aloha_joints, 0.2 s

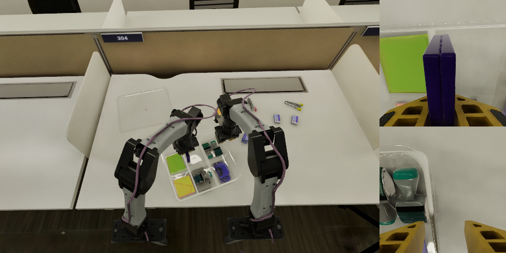R joints 13 116 90 -65 -1 -5, 364 -145 74, -2 1 -100, 31 -95 -1, 35. L joints -32 111 86 -66 0 -50, 305 41 85, -1 1 -100, 32 -95 -1, 14. Camera -91 14 915, 54 1 -84, -2 -100 -2
[-0.551, 1.939, 1.497, -1.145, 0.001, -0.874, 0.14, 0.221, 2.019, 1.565, -1.142, -0.013, -0.090, 0.37]

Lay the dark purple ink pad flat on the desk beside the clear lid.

[-0.566, 1.947, 1.594, -1.227, 0.006, -0.880, 0.07, 0.184, 1.993, 1.653, -1.242, -0.008, -0.025, 0.38]
